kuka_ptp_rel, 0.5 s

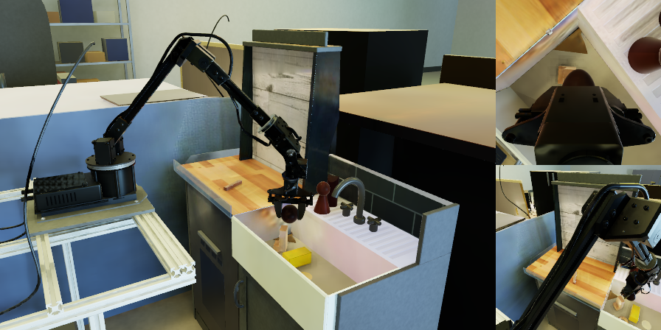R joints -26 40 5 18 43 -92, 351 -137 13, 11 16 -98, 80 -60 -1, 39. Camera -112 -847 421, 43 84 -33, 89 -45 -1

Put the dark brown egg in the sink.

PTP_REL {A1 -8.95, A2 9.07, A3 -9.71, A4 -0.34, A5 2.61, A6 -8.39}
GRIP(0.0)
